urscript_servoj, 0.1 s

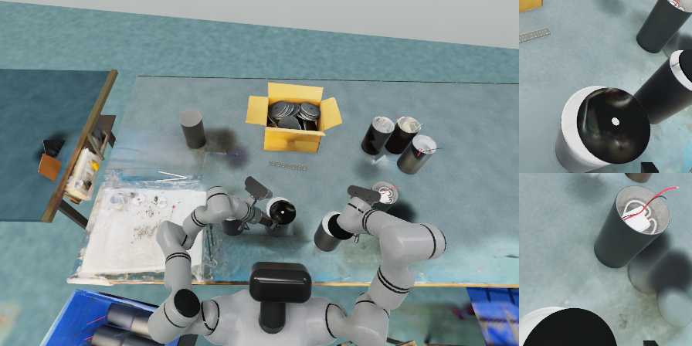R joints -39 -44 -51 -115 -55 -47 251, 301 -336 200, 19 -39 -90, -41 -86 29, 0. L joints -63 -99 87 104 110 104 -209, 323 -19 199, 16 -54 -83, -71 -65 29, 0. Camera -82 45 1189, 53 0 -85, 2 -100 2
servoj([-0.6726, -0.7688, -0.8844, -2.0107, -0.9605, -0.8128, 4.3753]) # right
rq_move(255) # right
servoj([-1.0937, -1.7240, 1.5135, 1.8179, 1.9129, 1.8205, -3.6414]) # left
rq_move(255) # left

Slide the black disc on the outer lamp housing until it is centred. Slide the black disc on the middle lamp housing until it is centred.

servoj([-0.6741, -0.7697, -0.8828, -2.0101, -0.9601, -0.8137, 4.3747]) # right
servoj([-1.1005, -1.7280, 1.5169, 1.8125, 1.9151, 1.8170, -3.6411]) # left
